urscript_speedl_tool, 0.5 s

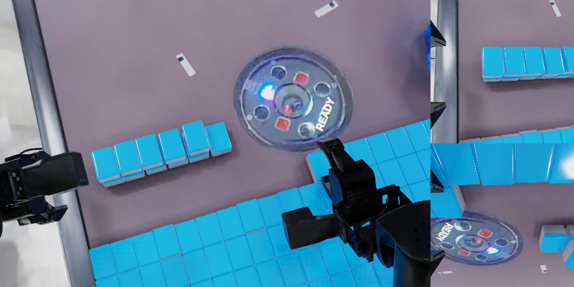R 190 866 271, -21 68 70, -19 -74 65, 66. L -255 815 213, 22 93 30, 25 24 -94, 66. Camera 925, 0 94 33, 100 0 0

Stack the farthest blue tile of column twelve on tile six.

speedl(in_tool([0.000, 0.013, 0.019, 0.00, 0.00, 0.00]), a=5) # right
rq_move(96) # right
speedl(in_tool([0.000, 0.000, 0.000, 0.00, 0.00, 0.00]), a=5) # left
rq_move(97) # left
